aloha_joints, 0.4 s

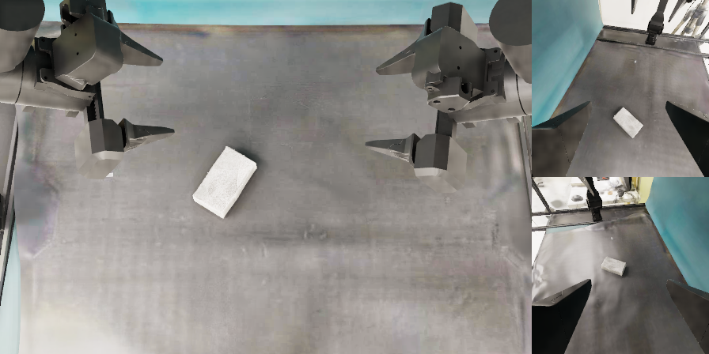R joints 1 70 75 -44 0 -1, 64 -124 303, 14 76 -63, 98 -18 1, 86. L joints 1 69 73 -43 0 -1, 76 126 305, 16 -76 -63, -98 -22 1, 86. Camera -174 -13 803, 30 3 -95, 2 -100 -3
[0.017, 1.212, 1.281, -0.746, 0.003, -0.011, 1.00, 0.019, 1.218, 1.305, -0.767, 0.001, -0.013, 1.00]

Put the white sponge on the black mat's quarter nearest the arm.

[0.011, 1.336, 1.344, -0.812, 0.004, -0.119, 1.00, 0.019, 1.218, 1.305, -0.767, 0.001, -0.013, 1.00]
